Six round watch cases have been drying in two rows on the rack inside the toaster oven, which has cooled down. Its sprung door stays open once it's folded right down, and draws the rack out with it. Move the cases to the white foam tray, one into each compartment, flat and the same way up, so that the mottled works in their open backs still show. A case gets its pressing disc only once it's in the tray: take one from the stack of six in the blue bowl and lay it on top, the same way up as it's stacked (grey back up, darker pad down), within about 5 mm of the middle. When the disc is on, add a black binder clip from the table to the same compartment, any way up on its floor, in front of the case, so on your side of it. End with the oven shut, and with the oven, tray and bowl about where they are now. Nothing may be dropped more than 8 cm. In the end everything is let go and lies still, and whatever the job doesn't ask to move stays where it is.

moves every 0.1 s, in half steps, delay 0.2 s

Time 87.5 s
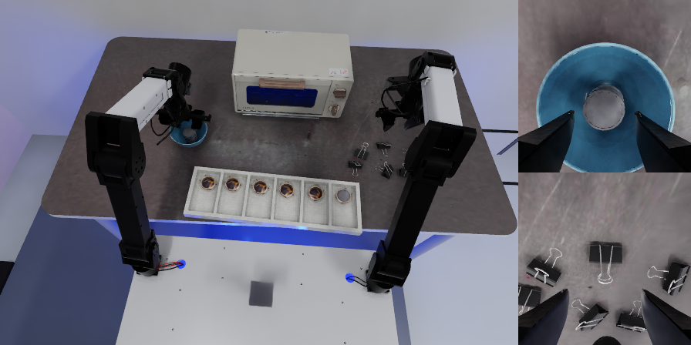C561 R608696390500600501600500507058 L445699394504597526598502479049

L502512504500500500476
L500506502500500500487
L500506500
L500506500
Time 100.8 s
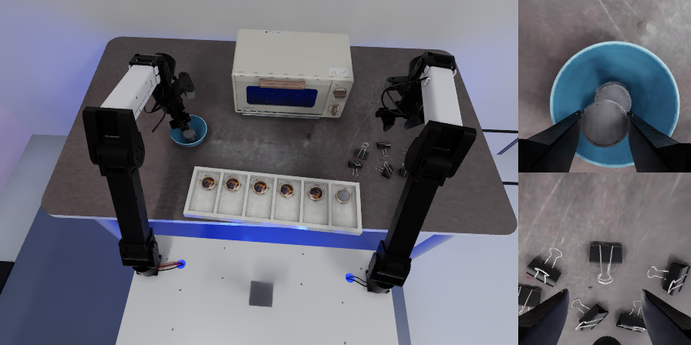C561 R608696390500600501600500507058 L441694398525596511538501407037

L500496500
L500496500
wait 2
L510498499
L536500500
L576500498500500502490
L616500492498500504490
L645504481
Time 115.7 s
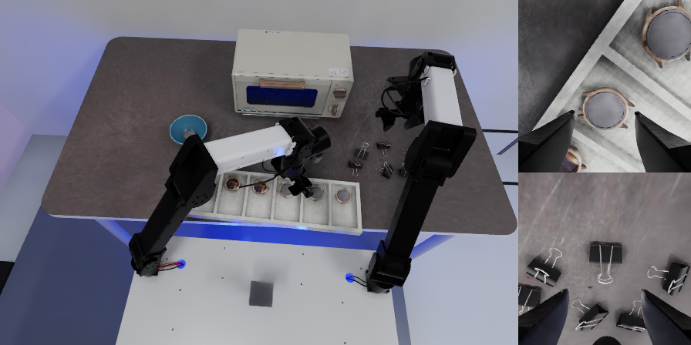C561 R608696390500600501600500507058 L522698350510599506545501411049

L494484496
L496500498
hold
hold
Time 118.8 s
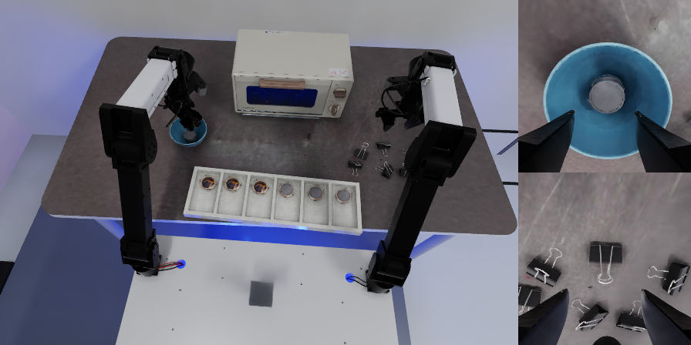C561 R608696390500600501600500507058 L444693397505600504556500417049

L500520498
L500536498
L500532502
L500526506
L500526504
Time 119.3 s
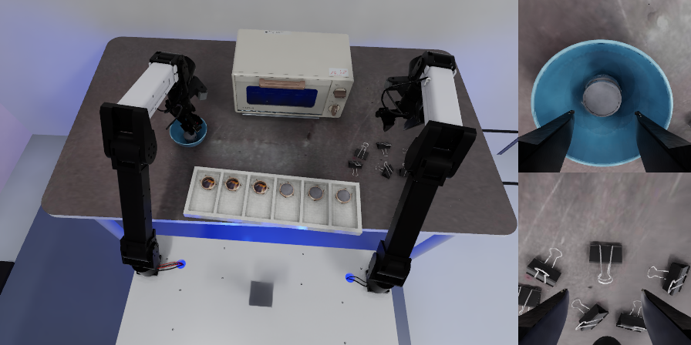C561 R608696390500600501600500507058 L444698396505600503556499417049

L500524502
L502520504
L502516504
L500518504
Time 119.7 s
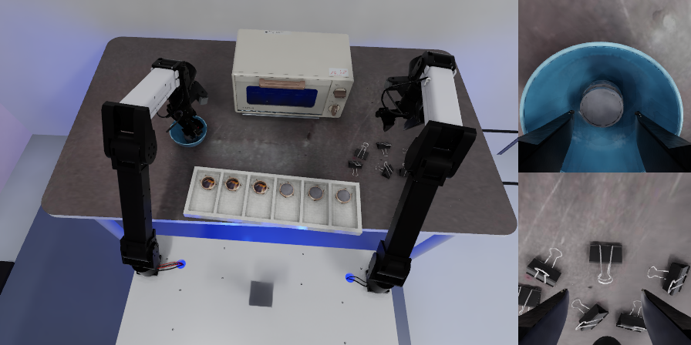C561 R608696390500600501600500507058 L444702396505600503556500417049

L500518502
L500520504
L500516502
L500510502
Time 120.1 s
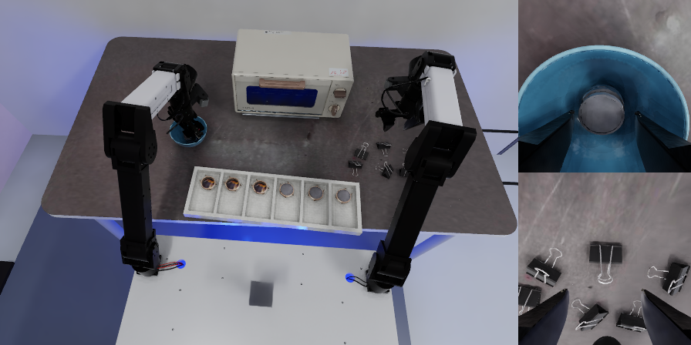C561 R608696390500600501600500507058 L444704396505600504556500417049

L500506502
L500504502
L500504502
L500504502
L500504502
hold
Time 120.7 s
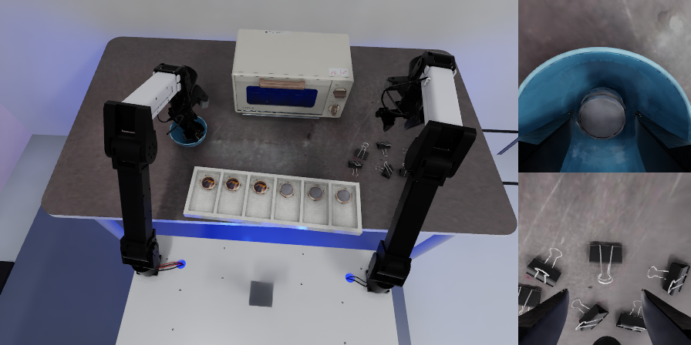C561 R608696390500600501600499507058 L444705396505600504556500417049

hold
hold
hold
L500500500500498500476
L500500500500498500476
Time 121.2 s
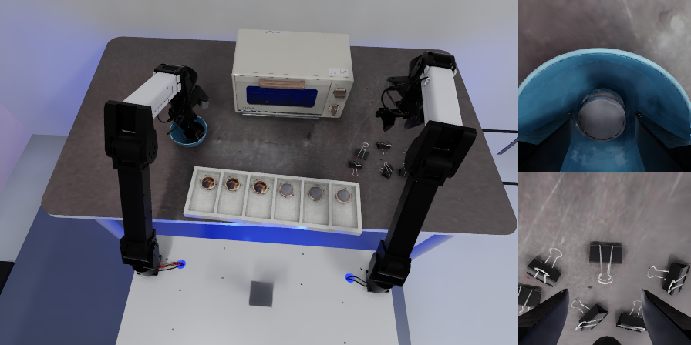C561 R608696390500600501600499507058 L444706396505600503556500417049

L500500500500498500487
L500500500500498500488
L500500500500500500488
L500500500500500500488
L500474500
L500450500
L500436496
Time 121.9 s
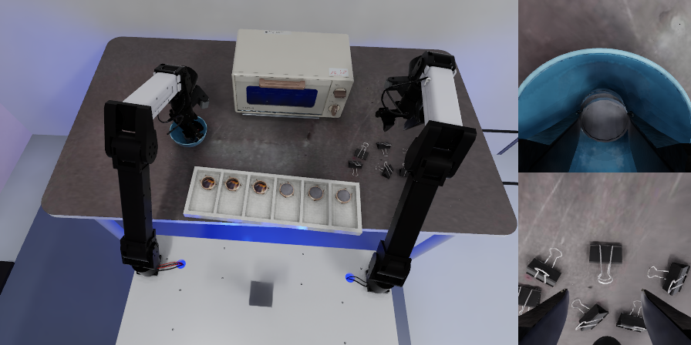C561 R608696390500600501600499507058 L444705397505600504556500417038

L498432492
L498456492
L498482492
L498496494
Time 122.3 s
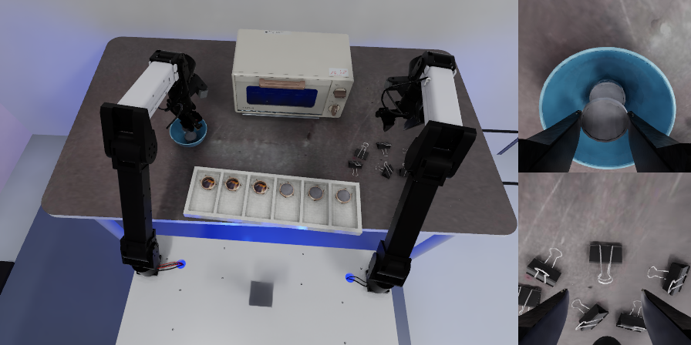C561 R608696390500600501600499507058 L444694397506600505556501417038

L498498496
hold
hold
hold
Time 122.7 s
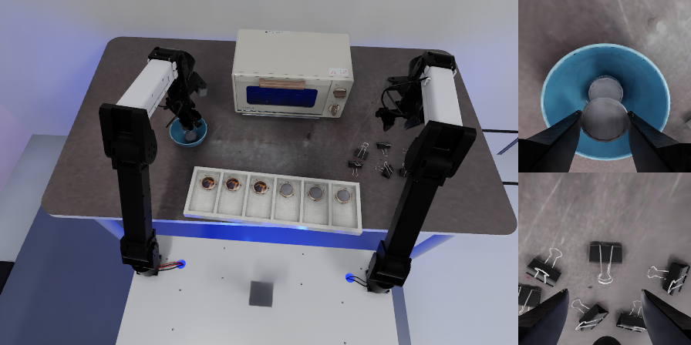C561 R608696390500600501600499507058 L444693397505600504556500417038

hold
L512498493
L543498484
L588498463
L625498442
L646498423
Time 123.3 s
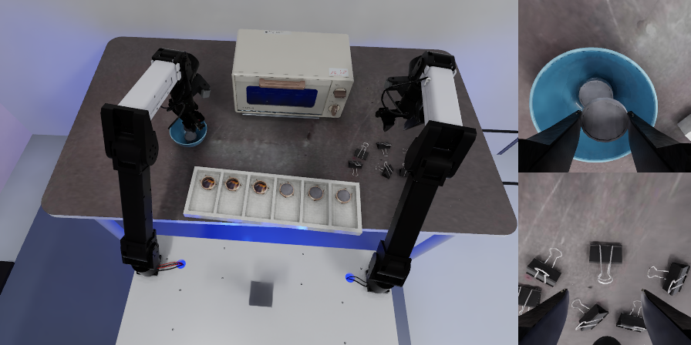C561 R608696390500600501600499507058 L451693393505600502555499417038

L649498402
L642500385502494500490
L626500375502492498490
L604502379504492498490
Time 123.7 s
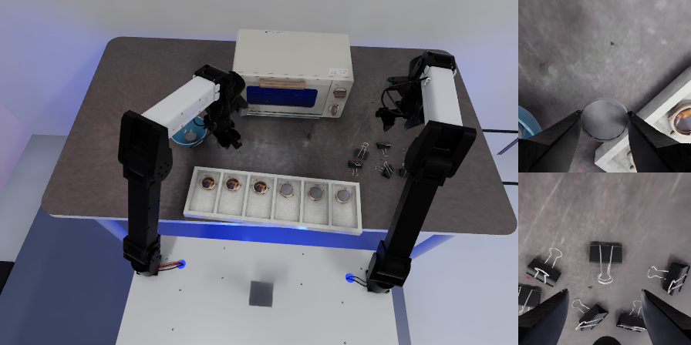C561 R608696390500600501600499507058 L480693374505600502553499415038

L581502390504492498490
L556502415502494500490
L532500450502494500490
L511500481504494500490
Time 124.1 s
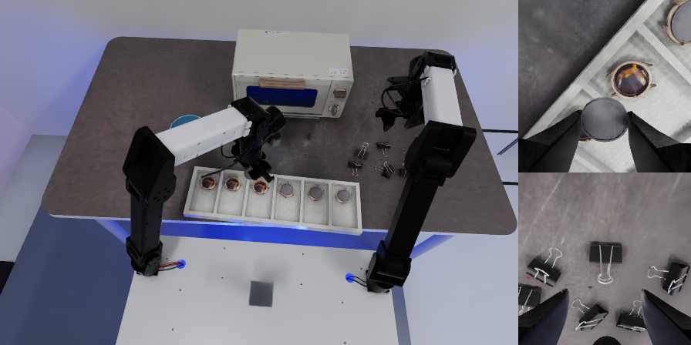C561 R608696390500600501600499507058 L497694351505600502554499416038

hold
L502498504
L502498506
L502498506
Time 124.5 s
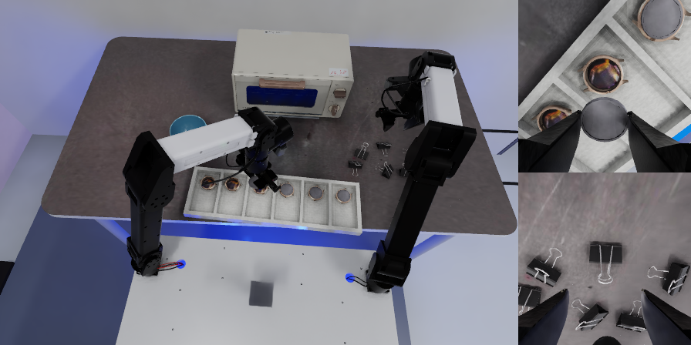C561 R608696390500600501600499507058 L498694348505600502556499417038

L502498504
hold
hold
hold
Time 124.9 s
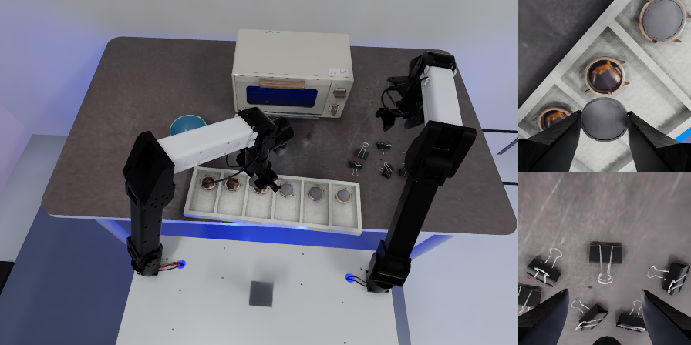C561 R608696390500600501600499507058 L498694348505600503556500417038

hold
L510518509
L523536519
L521552519
L511554511
L502546504
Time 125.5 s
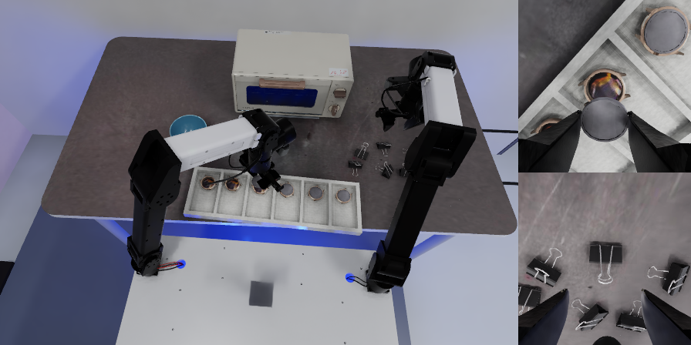C561 R608696390500600501600499507058 L501699351505600504556500417038

L500538502
L500522502
L498512500
L496508500498500502514
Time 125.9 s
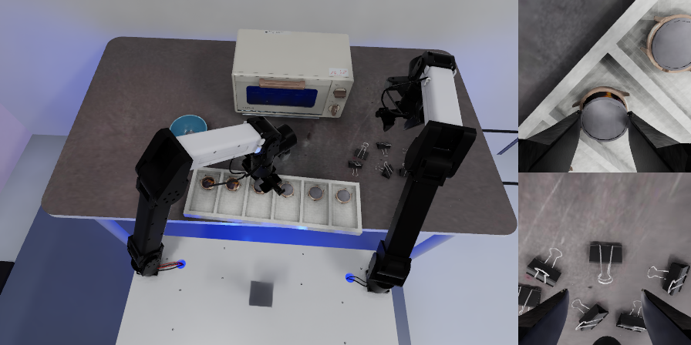C561 R608696390500600501600499507058 L502705351506600504556501417038

L496506498498500502512
L496482498498500502509
L496456498
L496436498
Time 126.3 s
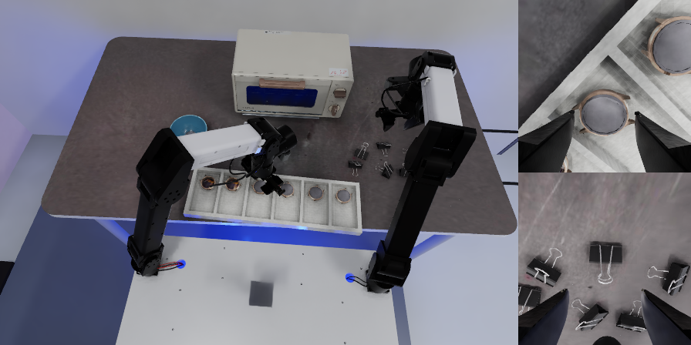C561 R608696390500600501600499507058 L502705351506600504556501417049

L494430498
L494458496
L492486494
L494500496
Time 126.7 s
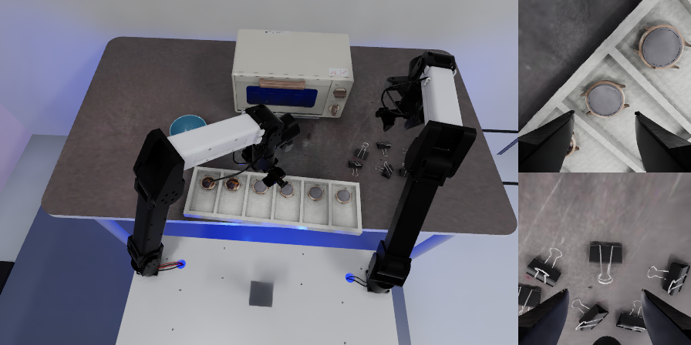C561 R608696390500600501600499507058 L502693352506600505556501417049

L496500498
hold
hold
hold
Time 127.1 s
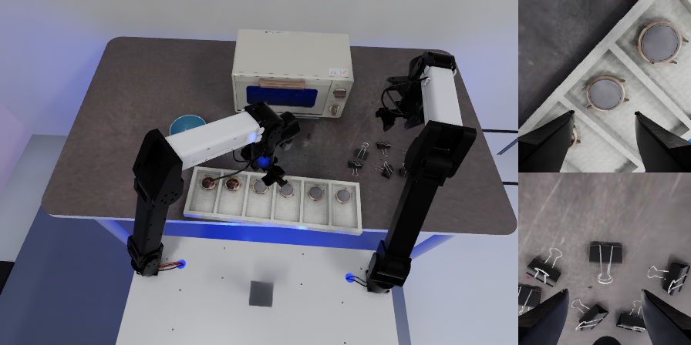C561 R608696390500600501600499507058 L502693352505600504556501417049

hold
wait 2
L494500508
L478500535500498500500
L454500570500494500500
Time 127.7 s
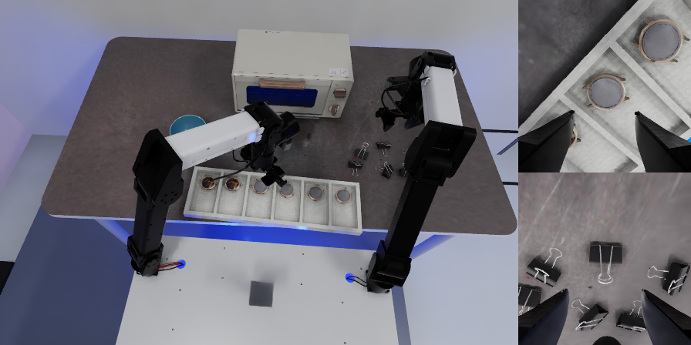C561 R608696390500600501600499507058 L501693352505600504556500417049

L425502602500492500500
L400502617500492500500
L378502620498492500500
L360502615498492500500
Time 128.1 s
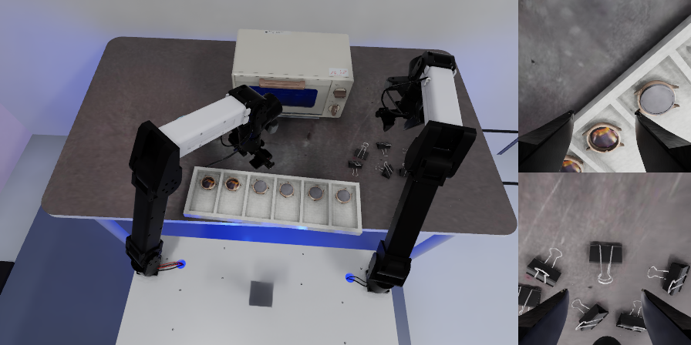C561 R608696390500600501600499507058 L488693370505600505562501422049

L349502600498492500500
L352502580498494500500
L367502559498496500500
L396504539498498500500
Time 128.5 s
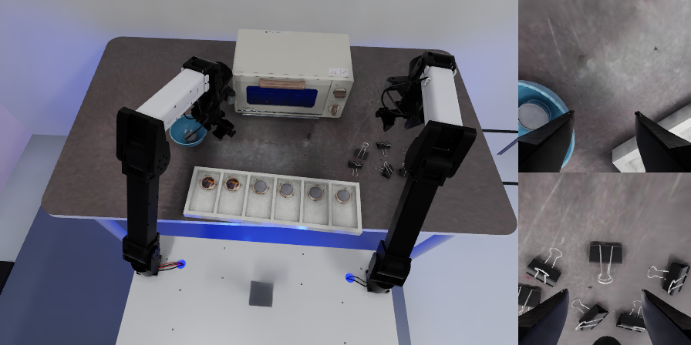C561 R608696390500600501600499507058 L459693391504600505569501428049

L435504519
L476504505
hold
L504502500
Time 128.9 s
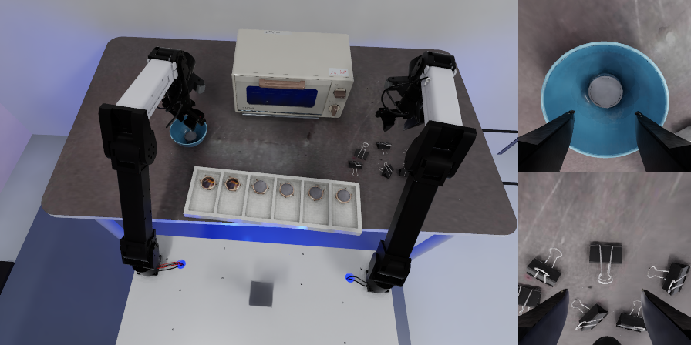C561 R608696390500600501600499507058 L443693396504600505570501429049

L504502500
L504502498
L504502498
hold
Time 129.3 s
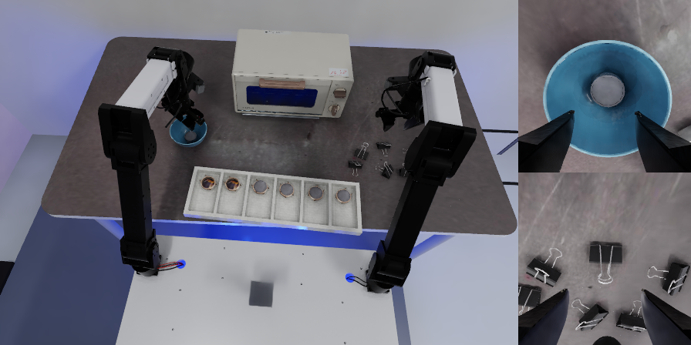C561 R608696390500600501600499507058 L444693396504600505570500428049

hold
L504524500
L504542500
L504536504
L502530508
L502528506
L502528504
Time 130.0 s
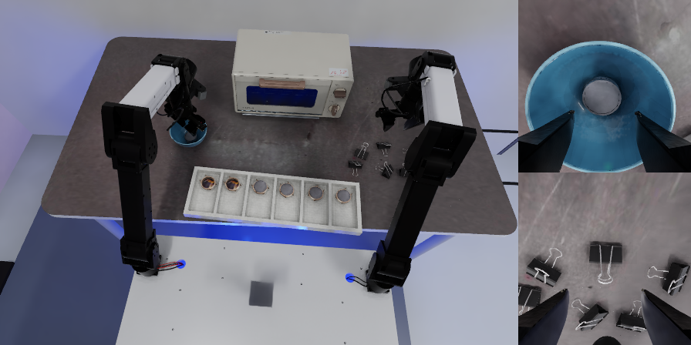C561 R608696390500600501600499507058 L444700396504600504569500428049

L502522504
L500518506
L500516504
L500516504
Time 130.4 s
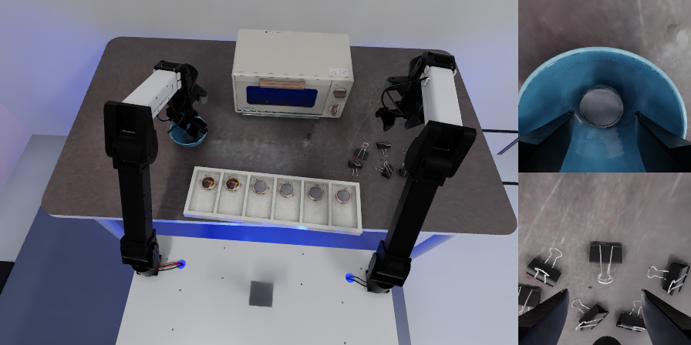C561 R608696390500600501600499507058 L444704396504600504569500428049

L500516504
L500516502
L500510502
L500504504
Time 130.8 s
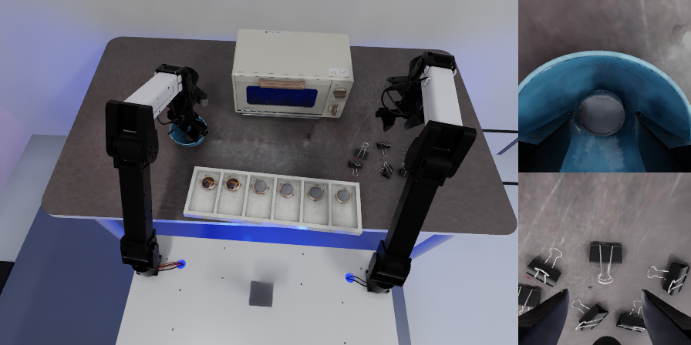C561 R608696390500600501600499507058 L444707396504600504569500428049

hold
hold
L500500502502498500476
L500500502502498500476
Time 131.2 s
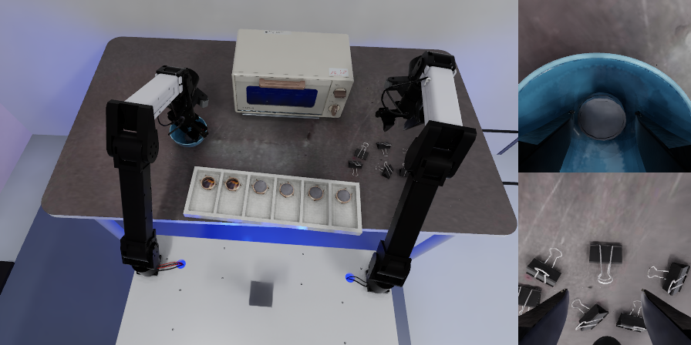C561 R608696390500600501600499507058 L444708396504600504569500428049

L500498502502498500487
L500498500500500500488
L500498500500500500488
L500498500500500500488
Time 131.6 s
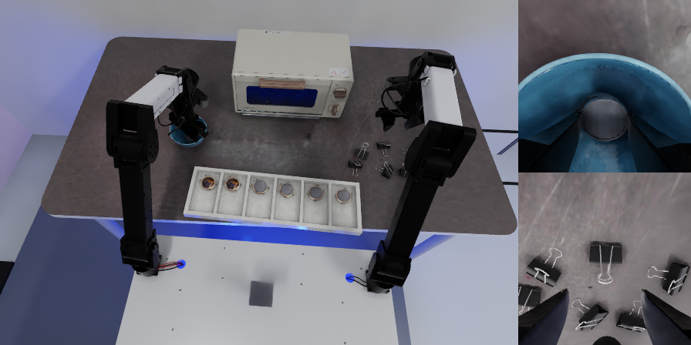C561 R608696390500600501600499507058 L444708396504600504569500428038

L500470502
L500442502
L500424498
L498422494
L498454492
L497484490
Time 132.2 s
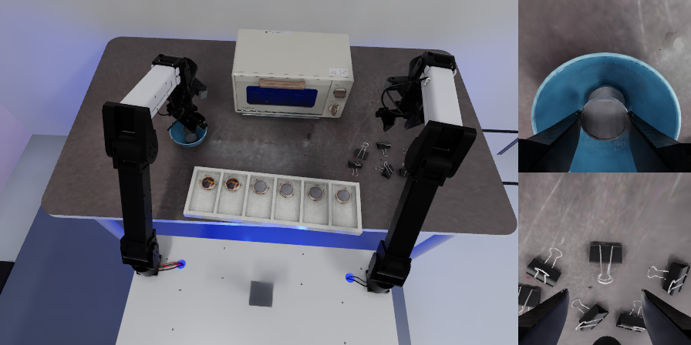C561 R608696390500600501600499507058 L445695397505600506569501428038

L498500492
L498500496
hold
hold
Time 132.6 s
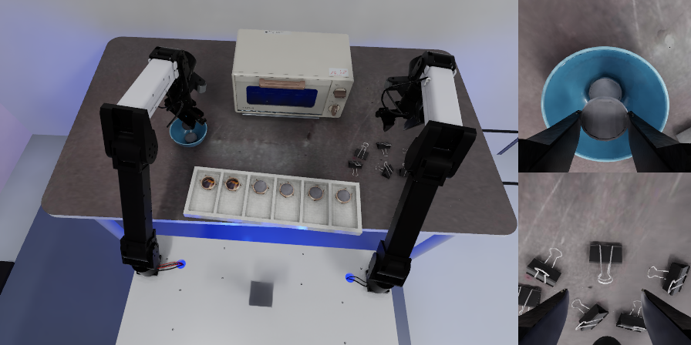C561 R608696390500600501600499507058 L445693397504600505569500428038

hold
L512500491
L543496470
L585494438
